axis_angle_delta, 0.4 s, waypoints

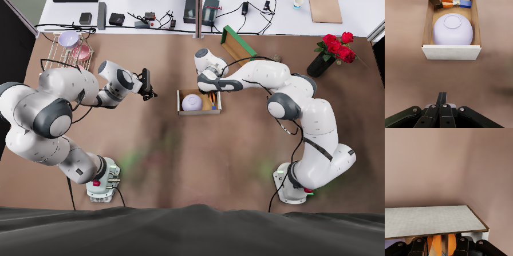R 484 -85 38, -14 -22 -96, 15 -97 20, 35. L 424 253 130, 5 -53 -85, -100 -8 0, 0. Camera -147 4 1219, 32 2 -95, 3 -100 -1

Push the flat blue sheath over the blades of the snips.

right position: 0.1 -0.1 -0.3; rotation: -0.59 -0.81 0.00 1.1; gripper: 5.0
left position: 0.0 0.0 0.0; gripper: 0.0
